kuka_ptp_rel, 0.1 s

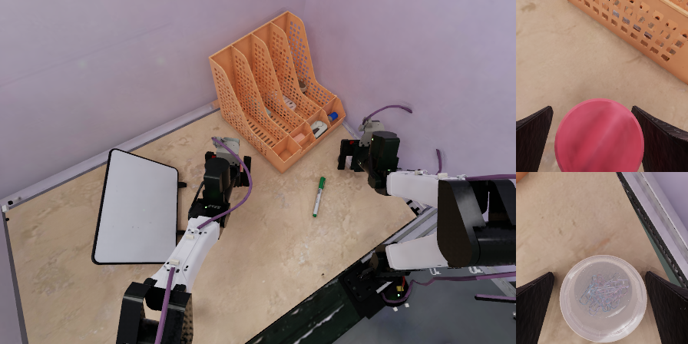R joints -30 88 29 21 0 1, 310 -487 19, 67 -40 -63, -52 -86 0, 89. L joints -42 133 95 14 -2 0, 480 -114 65, 70 -58 -42, -64 -77 -1, 76. Camera 138 -2 740, 37 -22 -90, -53 -85 -1

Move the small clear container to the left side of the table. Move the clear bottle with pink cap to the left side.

R: PTP_REL {A1 0.25, A2 0.12, A3 -0.06, A4 0.19, A5 0.17, A6 0.13}
R: GRIP(48.0)
L: PTP_REL {A1 -0.04, A2 0.00, A3 0.12, A4 -0.19, A5 -0.33, A6 0.02}
L: GRIP(35.4)
